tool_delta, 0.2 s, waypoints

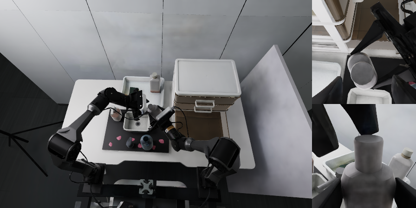R -20 835 386, -53 19 82, 78 -27 57, 60. L -54 785 382, 71 70 7, 6 4 -100, 58. Camera 1047, -1 89 46, 100 1 0

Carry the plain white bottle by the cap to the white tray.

R500500500500500499460 L506496514502501502499
